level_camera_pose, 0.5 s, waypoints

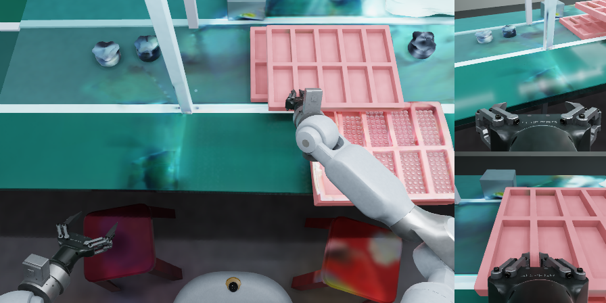R 193 887 542, 1 61 79, 100 0 -2, 16. L -363 864 148, 21 60 77, 96 3 -28, 102. Camera 1016, -2 93 36, 100 3 0
R548722385501561579600500498016 L409716287521560577596503472102

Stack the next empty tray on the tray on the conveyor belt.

R539726403501561579600500498000
